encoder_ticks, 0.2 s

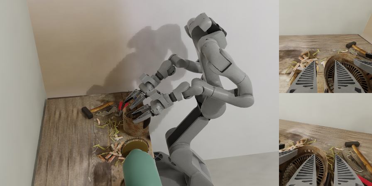R joints -100 -5 -32 -149 -13 -63 1, 425 24 148, 77 35 -53, 41 -91 0, 60. L joints 120 5 15 -158 1 48 16, 401 164 150, 86 0 -52, 0 -100 0, 60. Camera 521 1570 1289, -8 -82 -56, -99 10 0
911,1987,1686,349,1896,1336,2056,60,3411,2104,2224,256,2056,2600,2228,60

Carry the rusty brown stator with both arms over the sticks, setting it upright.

893,1983,1703,384,1903,1391,2053,59,3421,2106,2214,296,2048,2553,2220,59
